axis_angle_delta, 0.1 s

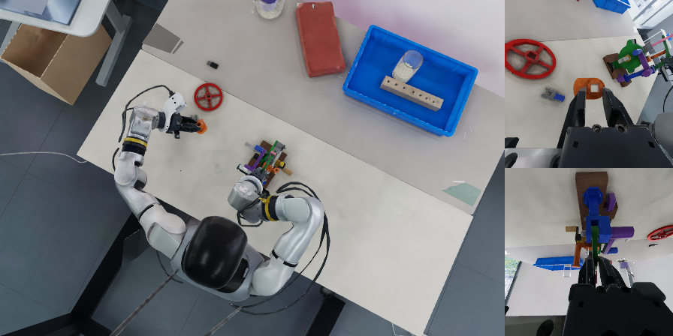R 265 -7 151, 61 -8 -79, 15 99 1, 7. L 322 230 103, 36 -73 -58, -54 -67 51, 21. Camera 49 -72 1468, 16 7 -98, 40 -91 0

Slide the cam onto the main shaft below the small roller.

right position: 0.0 0.0 0.0; gripper: 0.0
left position: 1.5 -2.3 1.1; rotation: -0.87 0.39 0.29 11.7; gripper: 0.0
